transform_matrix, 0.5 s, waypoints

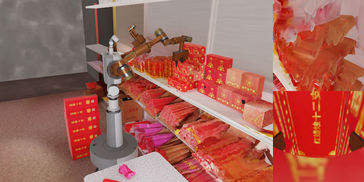R 674 -118 660, 4 21 -98, -98 -19 -8, 56. L 450 425 761, 64 0 -77, 77 -1 64, 84. Base. Camera -180 -2003 1127, 20 92 -34, 98 -22 0
right matrix: 0.202 -0.979 0.042 0.674 -0.960 -0.189 0.208 -0.118 -0.196 -0.082 -0.977 0.660; gripper: 0.056
left matrix: 0.008 0.768 0.641 0.450 1.000 -0.011 0.001 0.425 0.008 0.640 -0.768 0.761; gripper: 0.084
base: 0.000 0.000 0.000

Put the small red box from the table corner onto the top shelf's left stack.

right gripper: 0.083
left matrix: 0.008 0.768 0.640 0.450 1.000 -0.010 0.000 0.425 0.007 0.640 -0.768 0.761
